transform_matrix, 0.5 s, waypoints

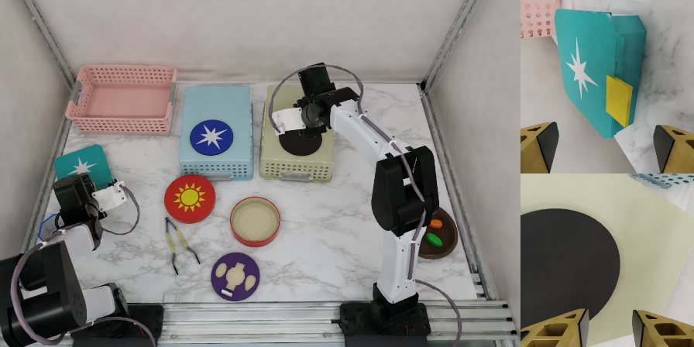R 481 -135 145, 50 14 -85, 82 23 52, 31. L 306 425 70, 72 34 -61, -55 -26 -79, 64. Camera -170 -2 969, 51 -2 -86, -1 -100 1
right matrix: -0.270 0.821 0.503 0.481 0.963 0.232 0.138 -0.135 -0.003 0.521 -0.853 0.145; gripper: 0.031
left matrix: 0.427 -0.550 0.717 0.306 -0.904 -0.258 0.340 0.425 -0.002 -0.794 -0.608 0.070; gripper: 0.064

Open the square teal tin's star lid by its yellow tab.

right matrix: -0.275 0.817 0.507 0.481 0.961 0.236 0.142 -0.135 -0.004 0.527 -0.850 0.145; gripper: 0.030
left matrix: 0.434 -0.529 0.729 0.309 -0.901 -0.260 0.348 0.427 0.005 -0.808 -0.589 0.076; gripper: 0.066
